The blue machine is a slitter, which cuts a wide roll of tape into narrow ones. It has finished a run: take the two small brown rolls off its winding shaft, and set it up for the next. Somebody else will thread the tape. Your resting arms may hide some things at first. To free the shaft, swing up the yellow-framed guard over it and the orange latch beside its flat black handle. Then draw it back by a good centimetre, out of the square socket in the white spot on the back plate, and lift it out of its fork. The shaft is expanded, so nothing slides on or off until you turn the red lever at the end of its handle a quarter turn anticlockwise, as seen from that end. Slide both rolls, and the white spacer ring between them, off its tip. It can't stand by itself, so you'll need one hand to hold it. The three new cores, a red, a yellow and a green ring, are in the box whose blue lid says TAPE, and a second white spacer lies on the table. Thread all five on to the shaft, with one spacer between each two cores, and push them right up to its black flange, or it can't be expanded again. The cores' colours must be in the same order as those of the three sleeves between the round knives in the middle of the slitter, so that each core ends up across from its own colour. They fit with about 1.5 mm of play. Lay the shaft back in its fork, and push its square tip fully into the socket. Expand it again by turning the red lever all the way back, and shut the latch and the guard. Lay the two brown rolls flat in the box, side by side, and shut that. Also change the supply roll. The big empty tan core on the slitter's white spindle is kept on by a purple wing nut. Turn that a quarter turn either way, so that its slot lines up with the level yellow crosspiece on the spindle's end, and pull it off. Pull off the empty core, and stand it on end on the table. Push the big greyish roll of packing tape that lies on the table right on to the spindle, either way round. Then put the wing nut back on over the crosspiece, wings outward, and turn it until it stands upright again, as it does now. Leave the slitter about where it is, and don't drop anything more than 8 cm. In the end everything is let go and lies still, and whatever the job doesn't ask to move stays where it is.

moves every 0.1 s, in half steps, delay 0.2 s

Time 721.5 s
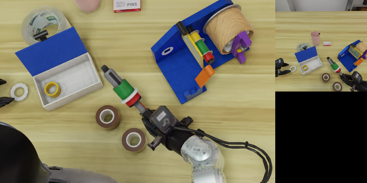C570 R475705305435547559430494429020e510669234 L397711325558573536449498586049e374649271

L512526505
L508522504
L508518502
L508516502
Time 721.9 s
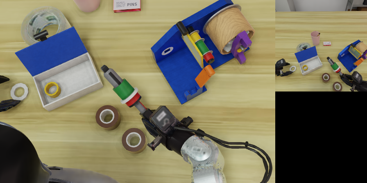C570 R475705305435547559430494429020e510669234 L398715326558573537448498586061e376653272

L510518501
L510516501
L508514500
L508514498
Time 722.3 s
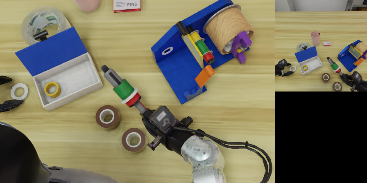C570 R475705305435547559430494429020e510669234 L398717327558573537448497586061e377655274

L508510498
L508506500
L506504498
L508504498
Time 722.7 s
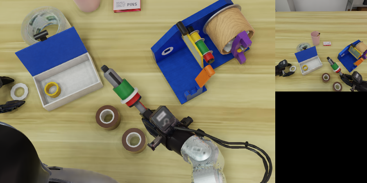C570 R475705305435547559430494429020e510669234 L399719327558573537448497586061e378656274

L508504498
L508504498
L506504496
L504504496
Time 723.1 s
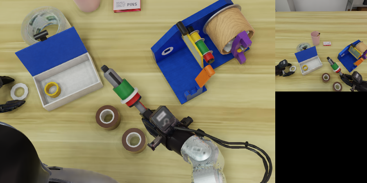C570 R475705305435547559430494429020e510669234 L399719327558573537449497586061e378656274

L504504496
L502504496
L500504498
L502504498
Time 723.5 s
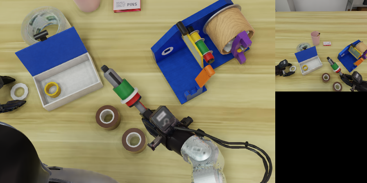C570 R475705305435547559430494429020e510669234 L399719327558573537449497586061e378656274

L500504498
hold
L500502496
hold
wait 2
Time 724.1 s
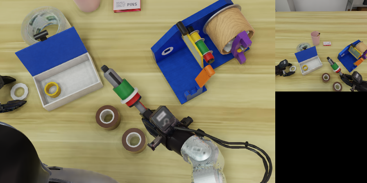C570 R475705305435547559430494429020e510669234 L400719327558573536449498586061e379656275

hold
L498502498498500502495
L498502498498500500495
L496502498498500502494
L496500500500500502494
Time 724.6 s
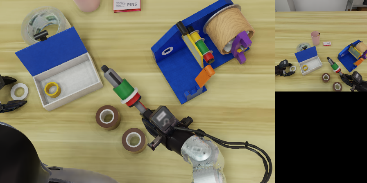C570 R475705305435547559430494429020e510669234 L400719327559573536450498586059e379656275

L498502500500500502494
L496502500500498502494
L496502500500498502494
L496502500500500502494
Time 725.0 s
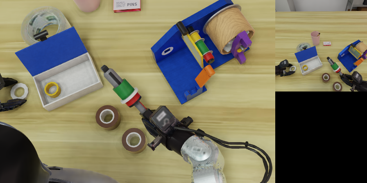C570 R475705305435547559430494429020e510669234 L400719327559572536450498587052e379656275

L494502500500500502494
L494502500500498502494
L494502500500498502494
L494502500500498502495
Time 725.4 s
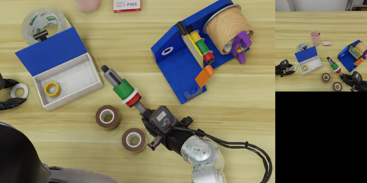C570 R475705305435547559430494429020e510669234 L401719327559572535451498587045e379656275

L494502500500498502495
L494502500500498502507
L494502500
L494500500
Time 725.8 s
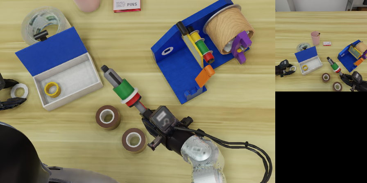C570 R475705305435547559430494429020e510669234 L401719327559572535451498587045e379656275

L496502500
L496502500
L494502500
L494502500
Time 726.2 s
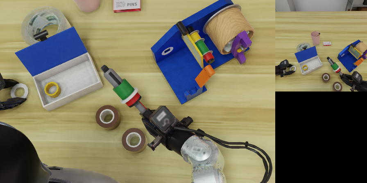C570 R475705305435547559430494429020e510669234 L401719327559572535450498587045e378656274

L494500500
L494502500
L496502500
L494502500
L494502500
L494502500
L492494498
L490486497
L490480495
L494474498
L498470502
L502466508504502494500
